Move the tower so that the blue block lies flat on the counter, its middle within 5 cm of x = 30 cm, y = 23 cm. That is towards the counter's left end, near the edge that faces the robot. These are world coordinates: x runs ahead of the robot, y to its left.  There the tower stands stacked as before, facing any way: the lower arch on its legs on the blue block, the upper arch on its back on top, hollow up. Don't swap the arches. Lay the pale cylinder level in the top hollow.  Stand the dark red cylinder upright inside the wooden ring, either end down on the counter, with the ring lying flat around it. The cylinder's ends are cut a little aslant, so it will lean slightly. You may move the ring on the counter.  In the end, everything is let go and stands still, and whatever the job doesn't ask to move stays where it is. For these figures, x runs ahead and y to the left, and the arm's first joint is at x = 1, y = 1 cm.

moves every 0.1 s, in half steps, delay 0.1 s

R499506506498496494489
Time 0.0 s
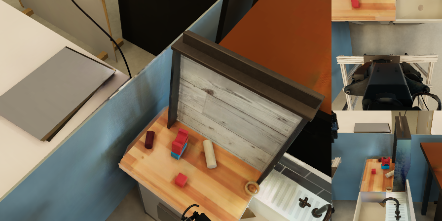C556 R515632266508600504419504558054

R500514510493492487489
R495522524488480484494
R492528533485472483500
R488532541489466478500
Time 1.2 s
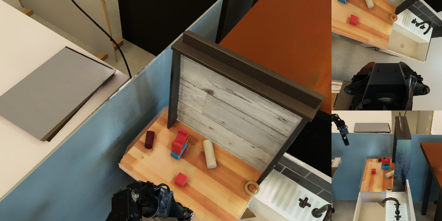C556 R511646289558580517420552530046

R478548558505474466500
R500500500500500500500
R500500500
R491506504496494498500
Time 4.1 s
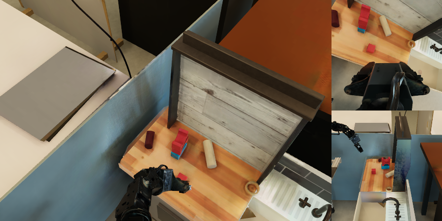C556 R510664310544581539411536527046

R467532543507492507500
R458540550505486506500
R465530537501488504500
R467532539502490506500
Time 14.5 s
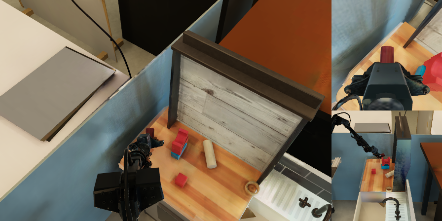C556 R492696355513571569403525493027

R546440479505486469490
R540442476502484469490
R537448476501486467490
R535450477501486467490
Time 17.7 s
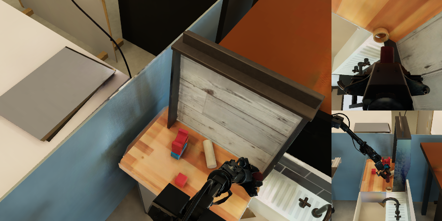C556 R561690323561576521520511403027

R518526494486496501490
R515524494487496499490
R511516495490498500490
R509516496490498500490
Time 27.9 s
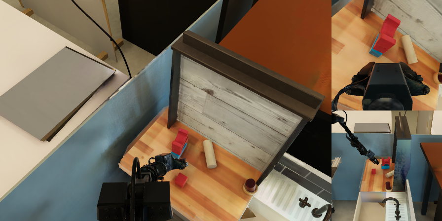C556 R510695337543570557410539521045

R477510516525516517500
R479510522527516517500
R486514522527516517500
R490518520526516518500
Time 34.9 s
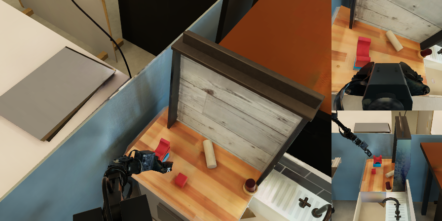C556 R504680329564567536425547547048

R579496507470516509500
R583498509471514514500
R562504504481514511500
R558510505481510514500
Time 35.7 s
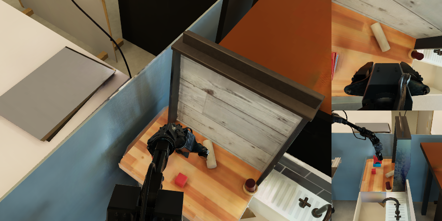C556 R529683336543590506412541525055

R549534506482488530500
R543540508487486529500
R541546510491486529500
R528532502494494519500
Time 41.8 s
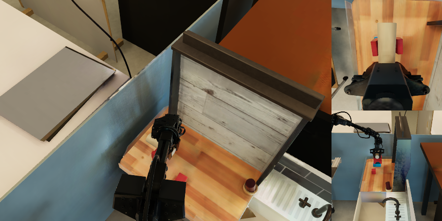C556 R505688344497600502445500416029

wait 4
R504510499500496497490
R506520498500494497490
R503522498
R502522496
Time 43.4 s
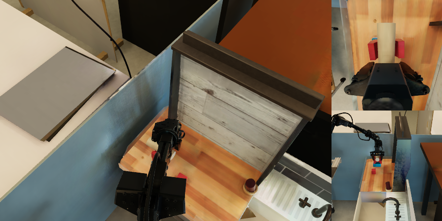C556 R505693344498600503446502416048

hold
R512472499
R521438502500502497500
R499424486
R476408478503502498500
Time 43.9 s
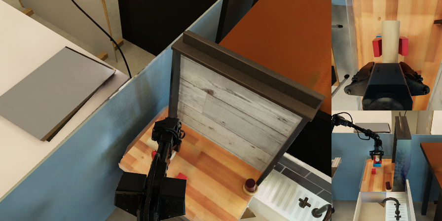C556 R505685341498600501446499416048

R471424474
R479444478
R487468489
R499484498504500499500
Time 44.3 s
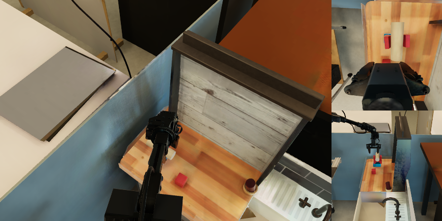C556 R502677338497600501445500416048

R503492500
R500492500
R501490502
R500492500
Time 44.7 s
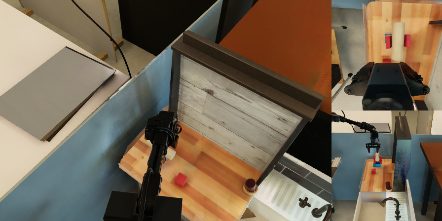C556 R502677338497600501445499416048

R500492500
R500492500
R500490500
R500492500
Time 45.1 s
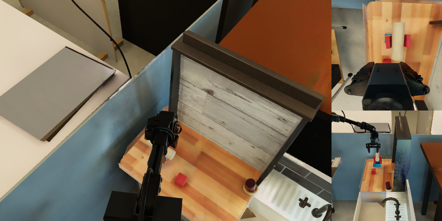C556 R502677338497600501445499416048

R500492500
R500492500
R500492500
R501490502
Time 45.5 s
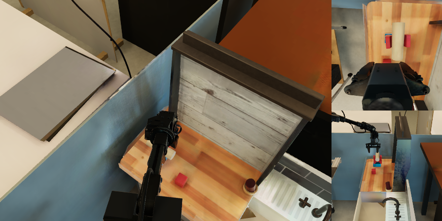C556 R502677338497600501445499416048

R500492500
R500492500
R501490502
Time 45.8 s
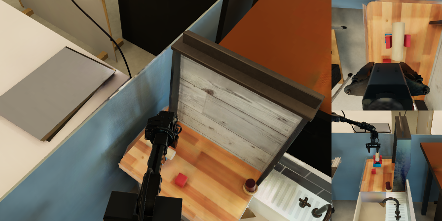C556 R502677338497600501445499416048

R500492500
R500492500
R501490502
R501490502
R500492500
R500492500
R501490502
R501490502
R500492500
R500492500
R501492502
R501490502
R501490502
R500492500
R502492499
R500492500
R501490502
R501490502
R500492500
R502492499
done
